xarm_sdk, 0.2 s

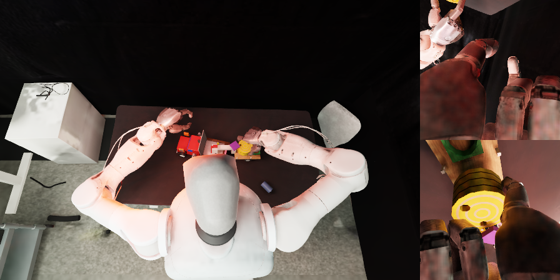R 410 -196 117, 0 0 -100, -90 -44 0, 74, tips -64 -50 199, -65 -141 200, -28 -77 96, -8 -81 90, 9 -89 81. L 504 92 263, 22 -69 -69, 92 -8 38, 23, tips -51 77 194, -50 108 194, -29 79 95, -10 81 92, 9 88 82. Camera -14 21 1248, 38 -2 -92, -5 -100 0
right.set_servo_cartesian([410.2, -196.0, 117.5, -179.9, 0.2, -63.6])
right.set_gripper_position(672)
right.move_thumb(-64.4, -50.3, 199.3)
right.move_index(-64.6, -141.4, 200.0)
right.move_middle(-28.1, -76.7, 96.4)
right.move_ring(-7.9, -81.1, 89.5)
right.move_little(9.4, -88.5, 80.7)
left.set_servo_cartesian([504.2, 91.8, 262.6, 151.2, 38.3, 66.1])
left.set_gripper_position(199)
left.move_thumb(-50.8, 77.1, 193.8)
left.move_index(-49.9, 108.1, 193.9)
left.move_middle(-28.7, 78.6, 95.2)
left.move_ring(-9.7, 80.9, 91.7)
left.move_little(8.6, 87.6, 81.7)

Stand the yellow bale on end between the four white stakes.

right.set_servo_cartesian([410.2, -196.2, 115.2, -179.9, 0.2, -63.6])
right.set_gripper_position(558)
left.set_servo_cartesian([504.2, 91.8, 262.5, 151.2, 38.3, 66.0])
left.set_gripper_position(220)
left.move_thumb(-50.4, 77.9, 193.5)
left.move_index(-49.5, 107.3, 193.6)
